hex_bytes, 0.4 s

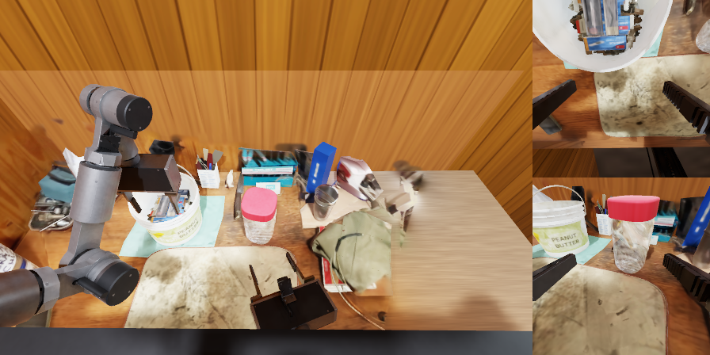R 17 614 267, -32 29 90, 94 1 33, 92. L -271 532 372, 0 100 1, 100 0 -3, 92. Base. Head 0 48. Camera 760, 1 74 67, 100 -1 0

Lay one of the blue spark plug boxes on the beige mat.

8008008008008008000008008008008008008000008F47D6800800800
